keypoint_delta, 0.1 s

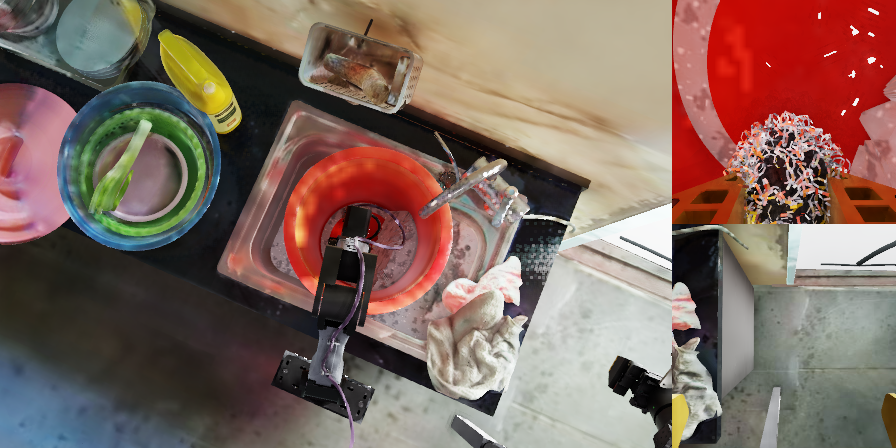R 545 1186 -95, 19 89 42, 92 -1 -39, 93. L 29 1622 155, -2 100 7, 99 4 -15, 31. Camera 1675, 0 99 14, 100 0 0

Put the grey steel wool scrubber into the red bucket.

R500500500 L507503508478499506538502496
